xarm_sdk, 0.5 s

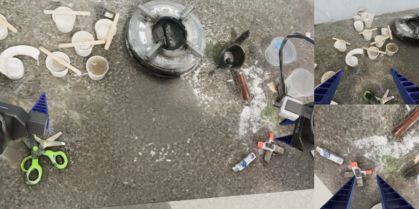R 271 -318 77, 8 14 -99, 88 -47 1, 46. L 345 318 178, 79 -22 -57, -27 -96 -1, 103. Camera 155 195 717, 27 -26 -93, -7 -97 25
right.set_servo_cartesian([271.0, -317.6, 76.5, 179.5, -9.2, 61.7])
right.set_gripper_position(374)
left.set_servo_cartesian([345.5, 317.8, 177.8, -179.4, -55.6, -16.3])
left.set_gripper_position(850)

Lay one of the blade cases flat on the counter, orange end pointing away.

right.set_servo_cartesian([233.4, -335.8, 53.6, 180.3, 0.3, 72.8])
right.set_gripper_position(360)
